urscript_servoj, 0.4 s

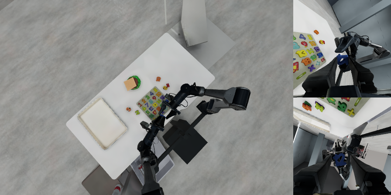R joints 26 91 -45 86 63 35, 193 10 192, -14 93 -34, -93 -24 -27, 52. L joints -27 81 -19 59 -61 -92, 192 33 197, 26 -95 -17, -37 -26 89, 32. Camera 290 79 943, 9 -8 -99, -66 -75 0
servoj([0.4596, 1.5951, -0.7798, 1.4972, 1.1026, 0.6133]) # right
rq_move(121) # right
servoj([-0.4690, 1.4073, -0.3284, 1.0339, -1.0709, -1.5978]) # left
rq_move(172) # left

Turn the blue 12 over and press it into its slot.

servoj([0.4640, 1.6074, -0.7992, 1.4994, 1.0862, 0.6262]) # right
rq_move(120) # right
rq_move(184) # left
